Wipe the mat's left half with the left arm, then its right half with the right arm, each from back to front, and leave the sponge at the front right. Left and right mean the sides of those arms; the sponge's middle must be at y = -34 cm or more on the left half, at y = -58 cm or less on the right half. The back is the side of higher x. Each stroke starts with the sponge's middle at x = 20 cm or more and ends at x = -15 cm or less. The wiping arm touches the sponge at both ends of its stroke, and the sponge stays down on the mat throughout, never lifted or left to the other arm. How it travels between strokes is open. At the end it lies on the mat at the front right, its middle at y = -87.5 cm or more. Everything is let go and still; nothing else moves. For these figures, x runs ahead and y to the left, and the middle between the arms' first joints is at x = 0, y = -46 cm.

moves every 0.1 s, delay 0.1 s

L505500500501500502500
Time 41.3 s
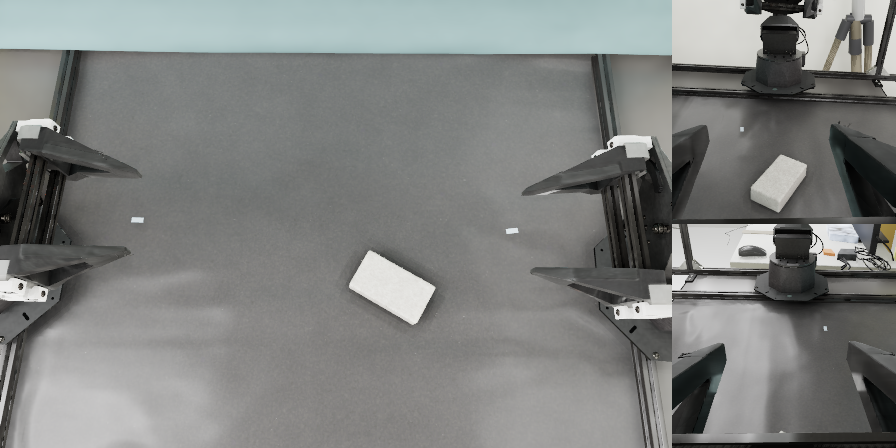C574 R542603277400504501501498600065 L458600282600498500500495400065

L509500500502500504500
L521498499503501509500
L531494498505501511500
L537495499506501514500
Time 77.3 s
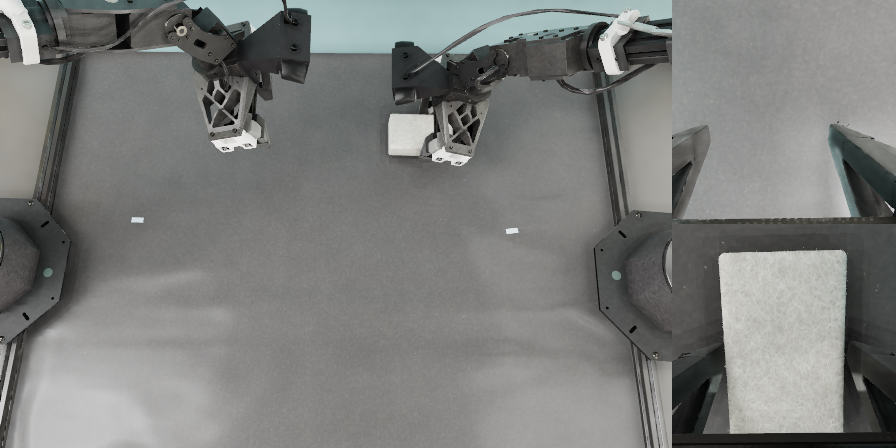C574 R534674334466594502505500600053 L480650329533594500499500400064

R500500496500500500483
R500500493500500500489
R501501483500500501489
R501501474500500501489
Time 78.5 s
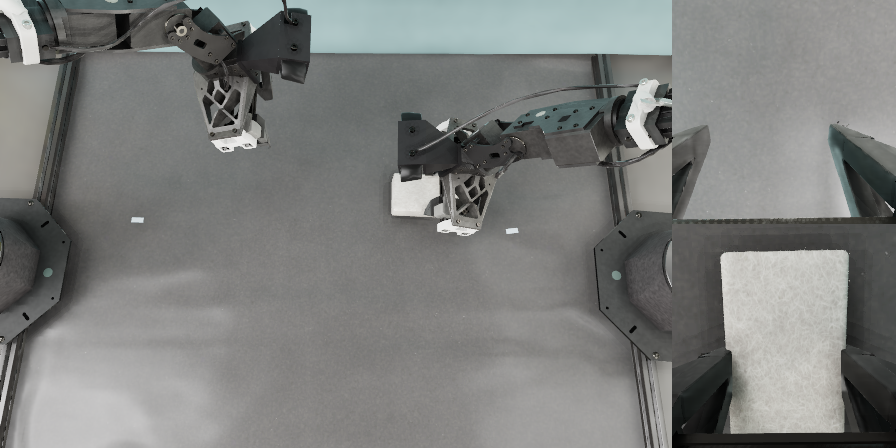C574 R535674306465593502507500600047 L480650329533594500499500400064

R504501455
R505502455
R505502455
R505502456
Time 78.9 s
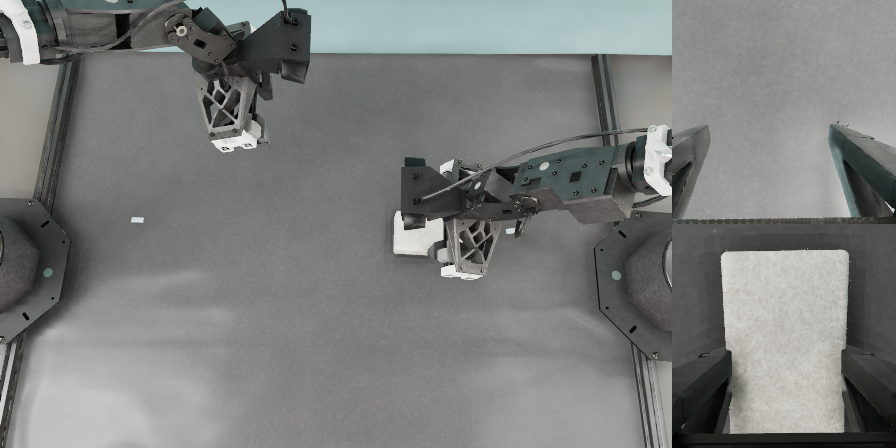C574 R535674291465594502508501600048 L480650329533594500499500400064

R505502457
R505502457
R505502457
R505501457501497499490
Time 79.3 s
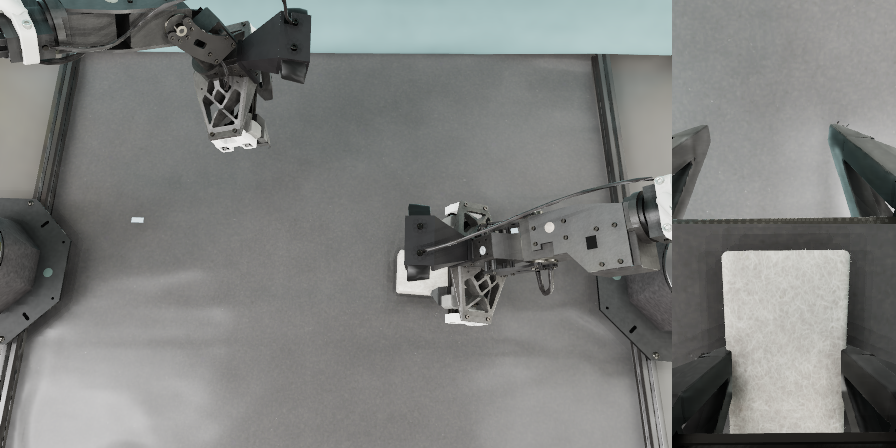C574 R536674276465594502509501600047 L480650329533594500499500400064

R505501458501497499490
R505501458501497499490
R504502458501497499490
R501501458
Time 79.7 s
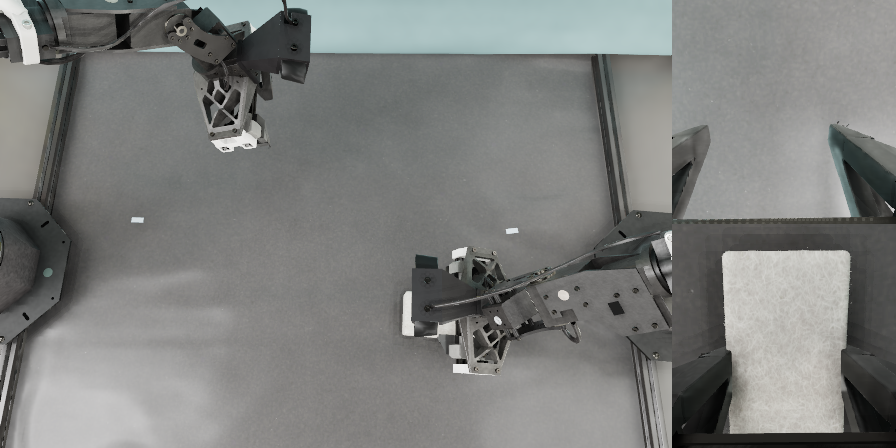C574 R537674262466594503508500600047 L480650329533594500499500400064

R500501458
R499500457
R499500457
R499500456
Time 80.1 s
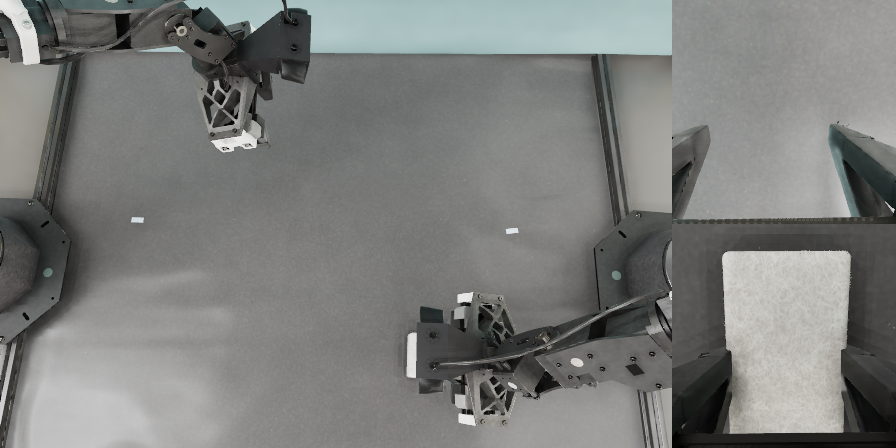C574 R538675248466594503508500600047 L480650329533594500499500400064

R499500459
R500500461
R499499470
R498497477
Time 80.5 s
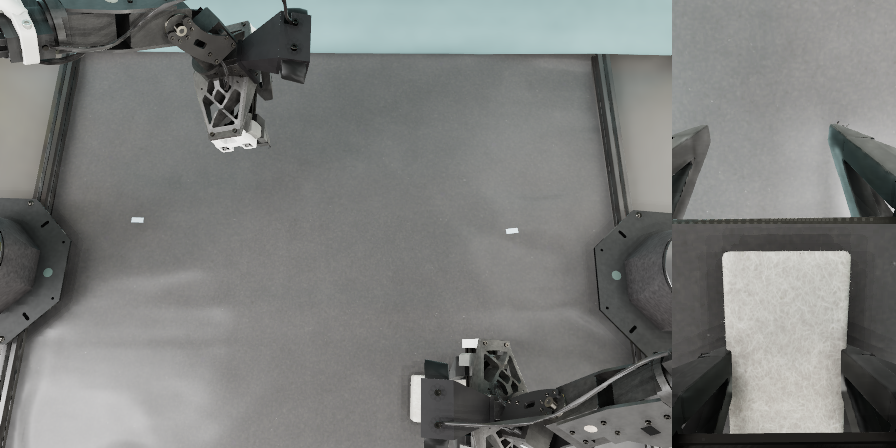C574 R539675235467594503507499600048 L480650329533594500499500400064

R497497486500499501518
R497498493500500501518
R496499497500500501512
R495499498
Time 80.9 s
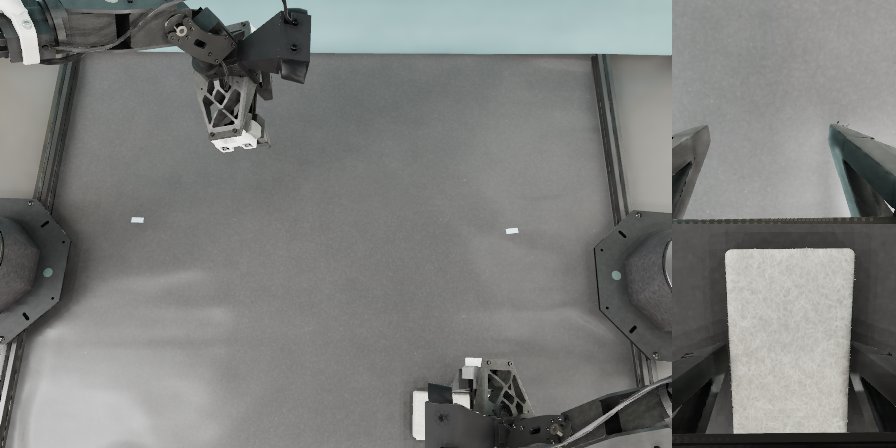C574 R539675232467594503506499600064 L480650329533594500499500400064

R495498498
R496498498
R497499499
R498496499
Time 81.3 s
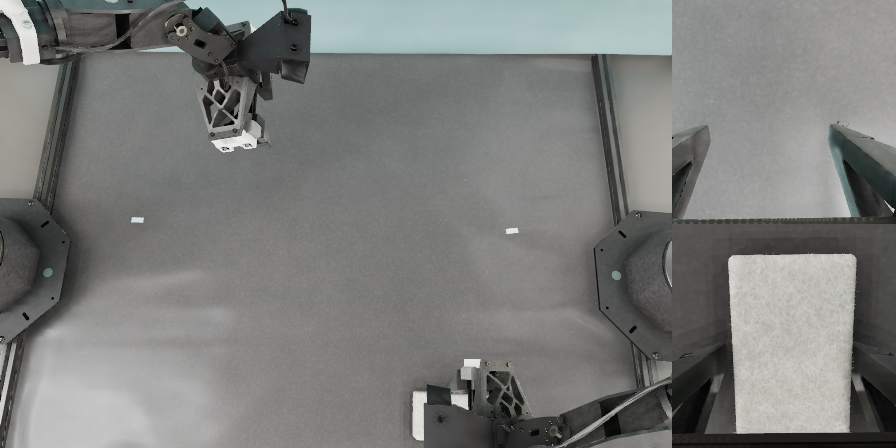C574 R538674232466594503506499600064 L480650329533594500499500400064

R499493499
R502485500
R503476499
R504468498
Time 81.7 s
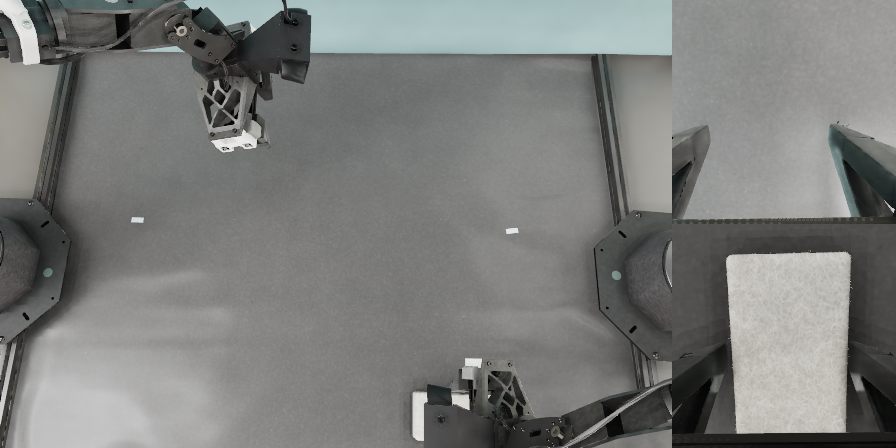C574 R539671232467594504507498600064 L480650329533594500499500400064

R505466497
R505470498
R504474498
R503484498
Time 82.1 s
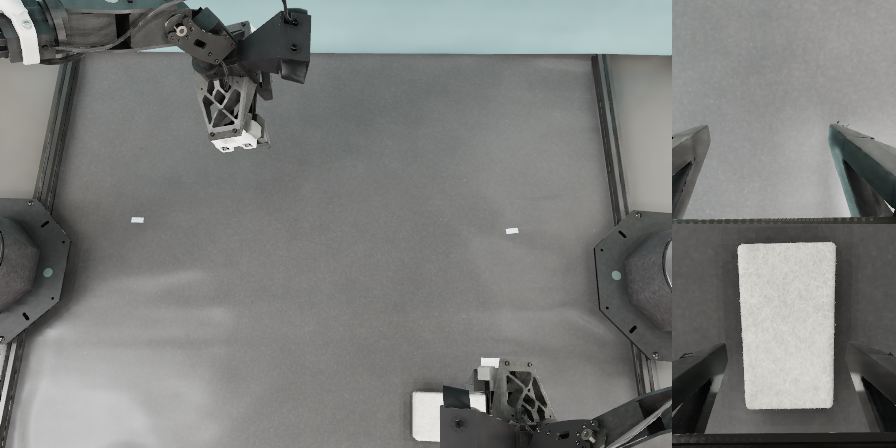C574 R541662232467594504507498600064 L480650329533594500499500400064

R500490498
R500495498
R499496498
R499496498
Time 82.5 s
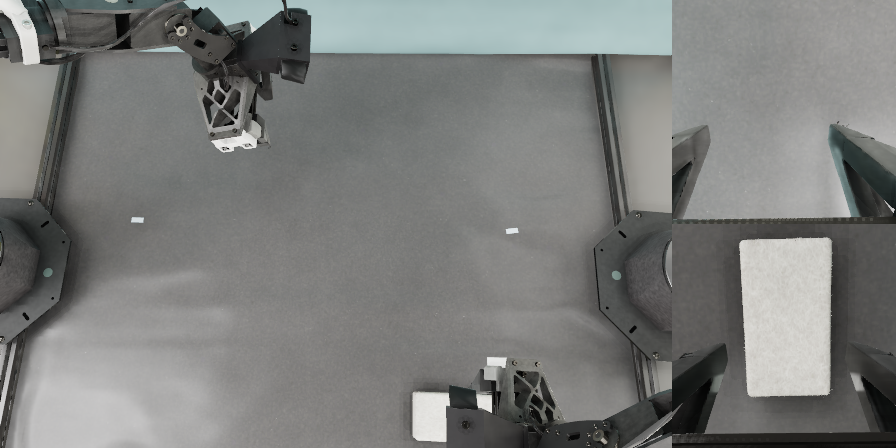C574 R541660232467594504507499600064 L480650329533594500499500400064

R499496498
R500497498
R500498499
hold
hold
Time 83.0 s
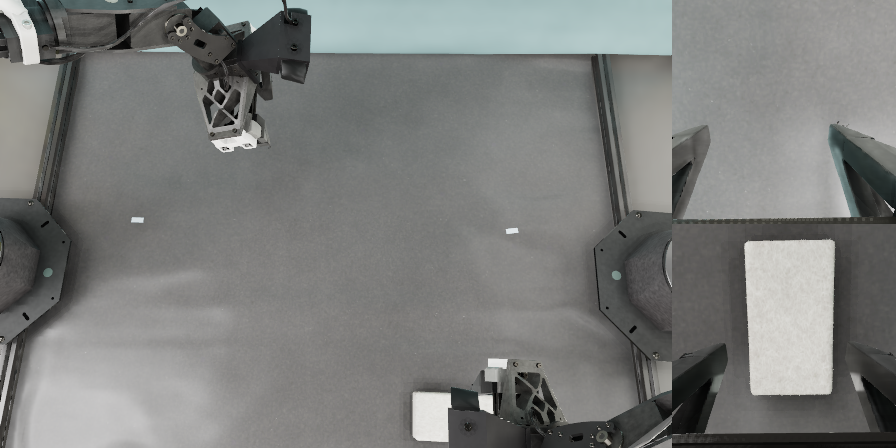C574 R541659232466594503506499600064 L480650329533594500499500400064

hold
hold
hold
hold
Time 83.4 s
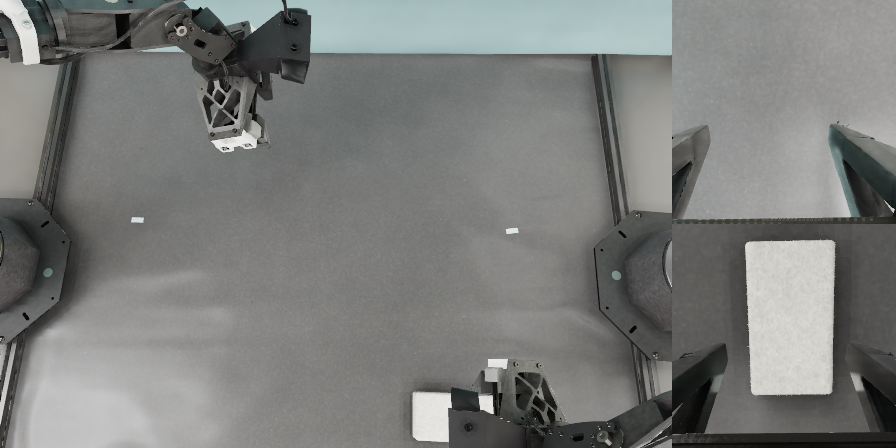C574 R541659232466594503506499600064 L480650329533594500499500400064

hold
hold
hold
hold
